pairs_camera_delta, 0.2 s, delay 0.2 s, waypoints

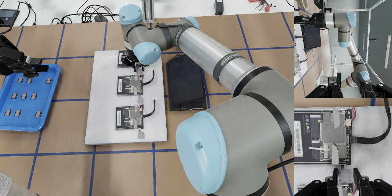R -38 -138 880, 5 42 91, 100 -2 -4, 34. L -331 -103 591, 100 5 -8, -5 -41 -91, 34. Camera 778, -5 -41 -91

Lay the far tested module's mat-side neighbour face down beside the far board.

R: position x=-2 y=-9 z=-18 rotation rx=-0.1 ry=+0.1 rz=+0.0 | L: position x=+0 y=+0 z=+0 rotation rx=-0.3 ry=-0.1 rz=+0.5 grip=+1
